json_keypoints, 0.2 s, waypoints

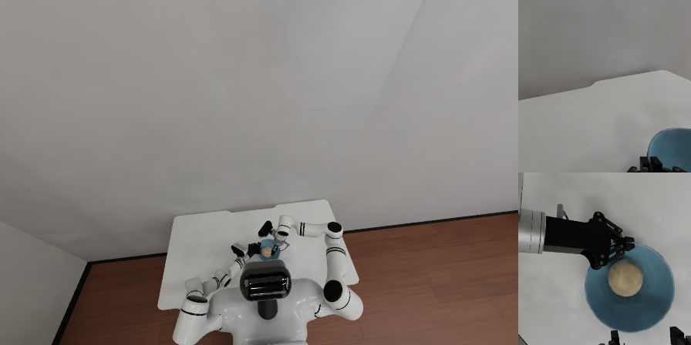R 320 -88 184, 5 7 -100, 77 -63 -1, 58. L 399 6 77, 65 -62 -43, -61 -77 19, 4. Camera -88 13 1349, 65 -4 -76, -10 -99 -3
{"right": {"points": [313.6, -96.9, 303.3, 289.3, -63.6, 184.1, 349.9, -113.1, 183.6]}, "left": {"points": [321.3, 81.1, 129.2, 391.8, -3.2, 79.4, 406.8, 15.6, 74.9]}}

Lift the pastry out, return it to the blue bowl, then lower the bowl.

{"right": {"points": [308.7, -105.0, 314.2, 284.0, -71.6, 194.9, 344.9, -121.6, 194.4]}, "left": {"points": [320.6, 81.6, 123.8, 392.1, -1.3, 73.7, 404.5, 14.0, 70.0]}}
